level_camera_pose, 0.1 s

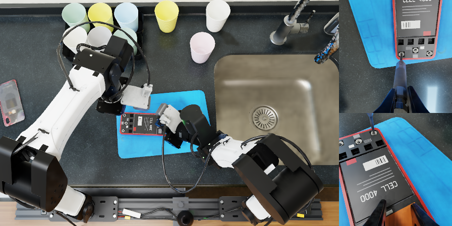R -38 862 201, -72 60 36, 45 1 89, 26. L -156 767 234, -1 100 -3, -17 -3 -99, 14. Camera 887, -1 96 26, 100 1 0
R490716300428560536545501589026 L461692309499600497483497401014

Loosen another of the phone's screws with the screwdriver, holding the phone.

R492718300430562536546500589026 L461694308498600494538496407000
